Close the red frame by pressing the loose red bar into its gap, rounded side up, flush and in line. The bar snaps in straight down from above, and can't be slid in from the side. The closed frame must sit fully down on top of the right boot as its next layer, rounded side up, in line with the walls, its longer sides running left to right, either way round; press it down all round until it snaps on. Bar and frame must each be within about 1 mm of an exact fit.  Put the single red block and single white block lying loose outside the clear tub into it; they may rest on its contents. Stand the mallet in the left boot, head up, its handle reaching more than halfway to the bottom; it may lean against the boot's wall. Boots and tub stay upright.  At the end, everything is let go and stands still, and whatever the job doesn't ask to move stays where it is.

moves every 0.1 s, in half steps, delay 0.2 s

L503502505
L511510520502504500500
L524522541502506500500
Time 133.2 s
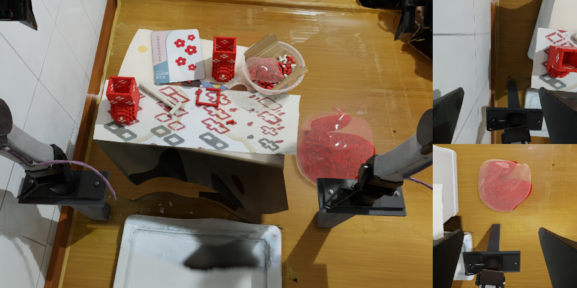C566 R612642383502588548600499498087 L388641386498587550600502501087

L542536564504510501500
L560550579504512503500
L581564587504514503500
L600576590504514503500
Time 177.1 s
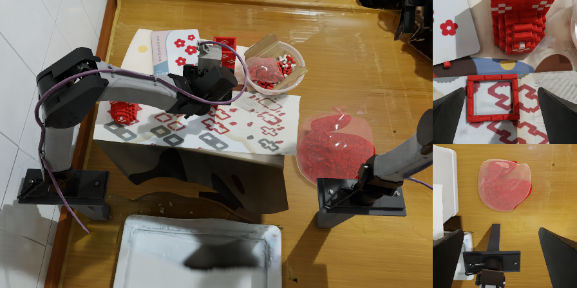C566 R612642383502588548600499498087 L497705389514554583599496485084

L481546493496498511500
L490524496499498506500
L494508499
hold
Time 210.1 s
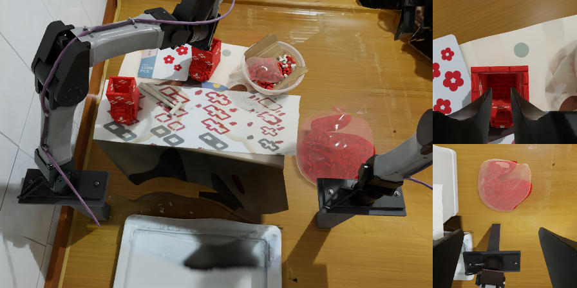C566 R612642383502588548600499498087 L494689419533565569590502456021

L492450499507496493500
L494456501507496493500
L496472501505496497500
L496494501
L498504502
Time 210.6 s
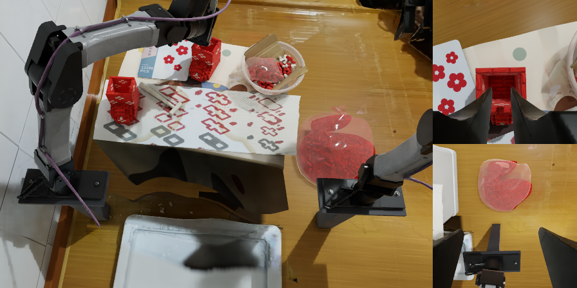C566 R612642383502588548600499498087 L494682419534561571590501456021

L498506500
L500506500
L500506500
L500506500
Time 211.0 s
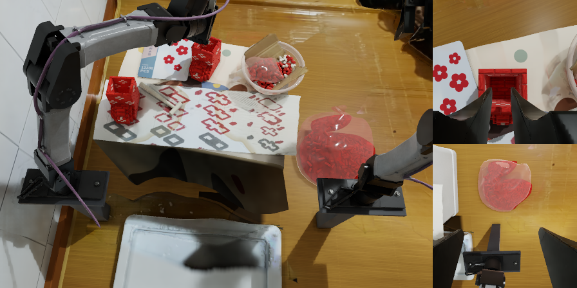C566 R612642383502588548600499498087 L493681420534561572590501457021

L500506500
L502506500
L500506500
L502504500
L502504500
L502504500
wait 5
L502502500500500500540
L502502500500500500540
L502502500500500500540
L502502500500500500526
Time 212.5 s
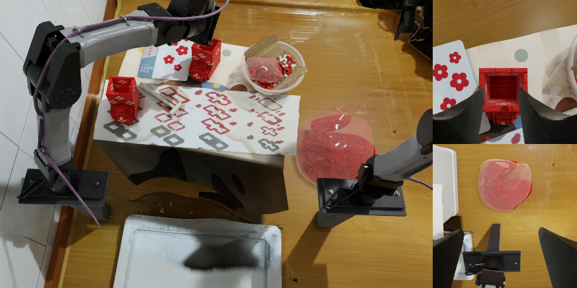C566 R612642383502588548600499498087 L493682419533561572591501457050

L502502500500500500518
L502502500500500500505
hold
hold
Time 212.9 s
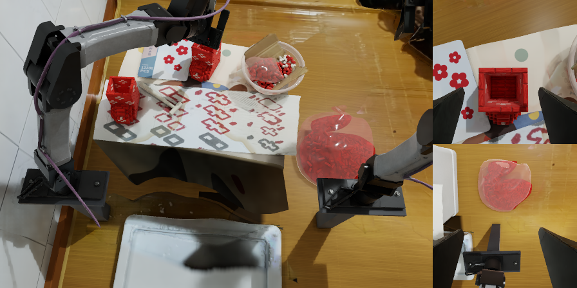C566 R612642383502588548600499498087 L493682419533561572591501457086

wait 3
L502512500
L504528501500502498500
L500530500
L495546493495502503500
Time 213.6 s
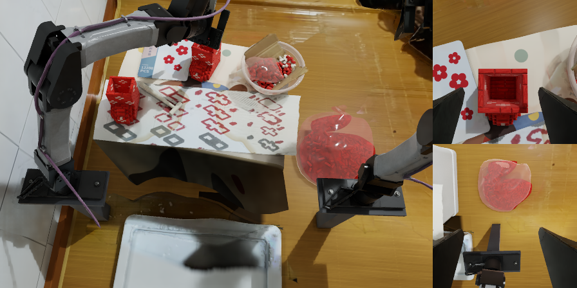C566 R612642383502588548600499498087 L494682421534559573591500458086

L493548493495502505500
L495548493495502503500
L493542493
L493538491
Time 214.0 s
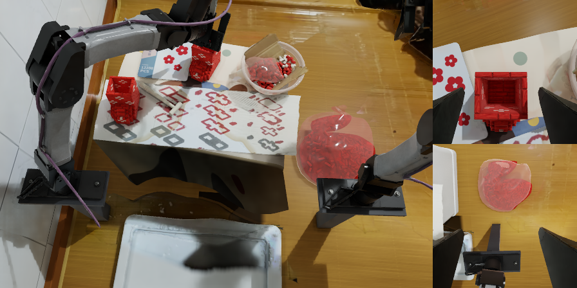C566 R612642383502588548600499498087 L494685421534559573591500458086

L493534493
L495536493
L495538493
L493536491
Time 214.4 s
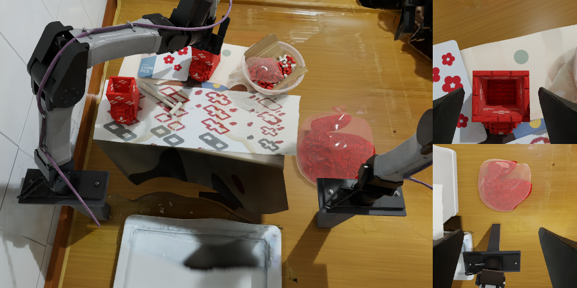C566 R612642383502588548600499498087 L494688420534559573591500458086

L493530491
L493522491
L495518493
L495518493
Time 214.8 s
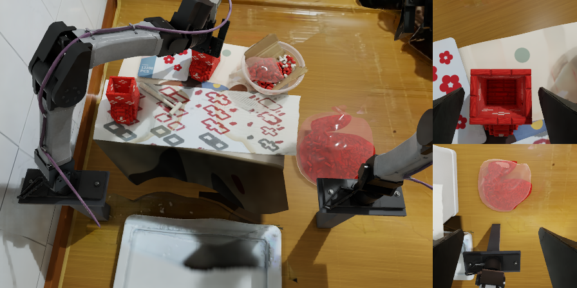C566 R612642383502588548600499498087 L494691420534559573591500458086

L495518493
L495516493
L499510496
hold
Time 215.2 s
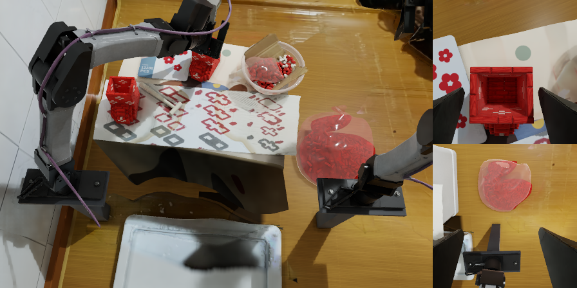C566 R612642383502588548600499498087 L494692420534560572591501457086

hold
hold
hold
hold
